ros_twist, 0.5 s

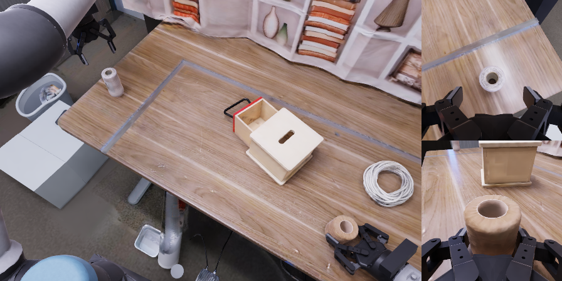R 433 -206 26, 38 82 -42, 91 -42 -1, 58. L 535 650 149, -18 -39 -91, -91 42 0, 85. Camera 109 0 795, 44 25 -86, 50 -87 0

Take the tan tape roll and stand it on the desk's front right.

right_twist: {linear: {x: 0.000, y: 0.000, z: 0.000}, angular: {x: 0.00, y: 0.00, z: 0.00}}
right_gripper: {position: 0.018}
left_twist: {linear: {x: 0.000, y: 0.000, z: 0.000}, angular: {x: 0.00, y: 0.00, z: 0.00}}
left_gripper: {position: 0.085}
